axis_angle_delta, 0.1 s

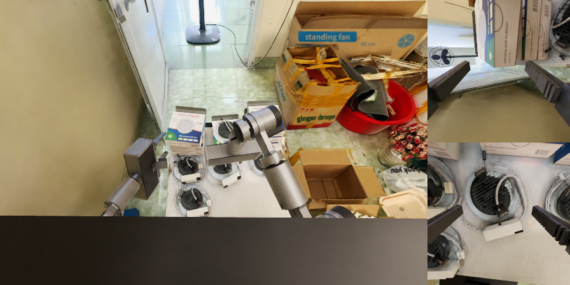R 477 -42 76, 22 5 -97, 17 -99 -1, 92. L 505 175 158, 88 -22 -42, -42 4 -91, 71. Base. Head 0 57. Camera 145 -2 740, 54 1 -84, 1 -100 -1

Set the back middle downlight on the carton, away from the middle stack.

right position: 2.4 1.2 0.4; rotation: -0.05 0.11 -0.99 10.1; gripper: 9.2
left position: 0.0 0.0 0.0; rotation: -0.79 -0.51 0.35 0.2; gripper: 7.0
base: 0.0 0.0 0.0
head: 0.0 -0.1
